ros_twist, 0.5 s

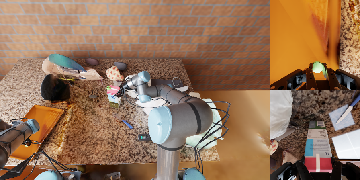R 590 68 180, 18 66 -73, -96 26 -1, 64. L 243 656 61, 0 0 -100, -24 -97 1, 30. Camera -75 -48 998, 64 -2 -77, -2 -100 2

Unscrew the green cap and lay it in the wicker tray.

right_twist: {linear: {x: -0.001, y: -0.001, z: -0.005}, angular: {x: 0.00, y: 0.03, z: 0.00}}
right_gripper: {position: 0.087}
left_twist: {linear: {x: 0.002, y: 0.001, z: -0.035}, angular: {x: 0.00, y: 0.00, z: 0.00}}
left_gripper: {position: 0.000}
